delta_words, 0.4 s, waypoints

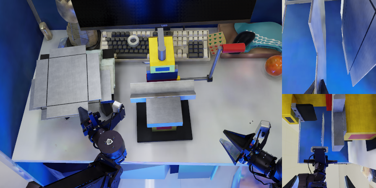R 184 841 359, -78 0 63, 0 100 0, 51. L -230 803 439, -61 2 79, -3 100 -4, 2. Camera 1011, -6 85 52, 100 7 0

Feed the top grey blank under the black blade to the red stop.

R right 0 tipaway 0 close 1 L up 9 near 1 tipaway 2 tipright 1 close 2
